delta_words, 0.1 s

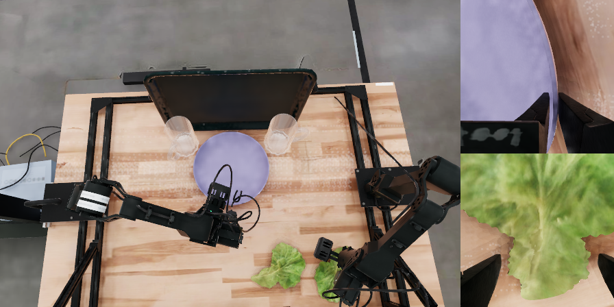R 323 986 -27, 2 100 2, -92 1 40, 76. L -55 972 147, 17 81 56, -30 58 -76, 6. Camera 1003, -1 95 30, 100 1 0

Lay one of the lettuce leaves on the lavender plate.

R right 0 tipaway 0 close 6 L right 0 close 6
